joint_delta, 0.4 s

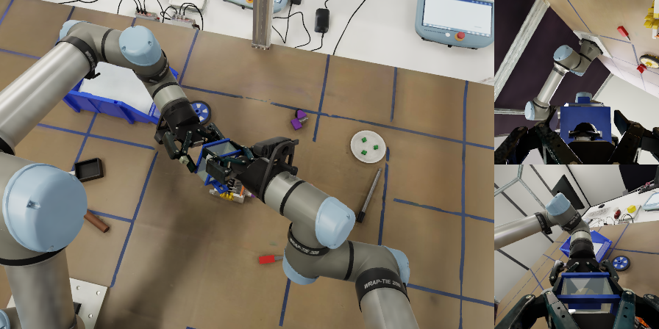R joints 92 -86 130 -186 -37 5, 485 -7 312, 44 81 -39, 58 -58 -57, 74. L joints -94 -132 -68 -157 42 -37, 457 9 264, -72 -69 -3, 58 -58 -56, 88. Camera 256 -122 972, 30 7 -95, 22 -98 0

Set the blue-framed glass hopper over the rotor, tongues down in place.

R500500500500500500474 L497504494502497500462
